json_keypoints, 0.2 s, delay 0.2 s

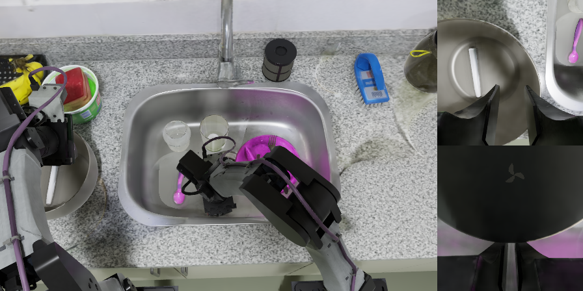R 231 28 62, 13 -1 -99, 12 -99 3, 8. L 314 358 307, 54 -2 -84, -6 -100 -1, 31. Camera -4 37 1024, 41 -1 -91, -3 -100 0
{"right": {"points": [214.9, 29.0, 181.1, 229.3, 41.5, 61.8, 232.7, 13.5, 62.6]}, "left": {"points": [248.7, 360.4, 407.8, 312.1, 332.3, 306.6, 314.9, 382.9, 307.0]}}

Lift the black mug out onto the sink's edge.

{"right": {"points": [219.6, 32.0, 223.4, 236.4, 42.5, 104.7, 238.8, 22.7, 104.9]}, "left": {"points": [251.3, 300.9, 423.2, 315.1, 275.1, 321.7, 315.8, 325.6, 321.9]}}
